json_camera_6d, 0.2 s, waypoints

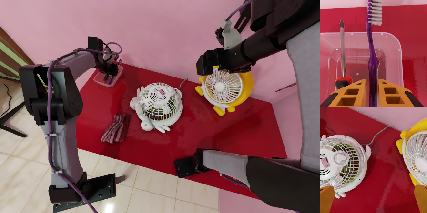R 185 -129 393, -20 1 98, 97 -13 20, 93. L -280 -215 691, 8 -7 99, 96 29 -6, 9. Camera 568, 10 -49 -87
{"right": {"position": [0.185, -0.129, 0.393], "rotation": [-0.125, -0.992, -0.012, 0.972, -0.125, 0.196], "gripper": 0.093}, "left": {"position": [-0.280, -0.215, 0.691], "rotation": [0.286, -0.955, -0.085, 0.955, 0.291, -0.057], "gripper": 0.009}}

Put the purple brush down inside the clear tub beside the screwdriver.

{"right": {"position": [0.185, -0.129, 0.393], "rotation": [-0.125, -0.992, -0.012, 0.972, -0.125, 0.197], "gripper": 0.093}, "left": {"position": [-0.281, -0.215, 0.691], "rotation": [0.288, -0.954, -0.088, 0.955, 0.293, -0.054], "gripper": 0.000}}
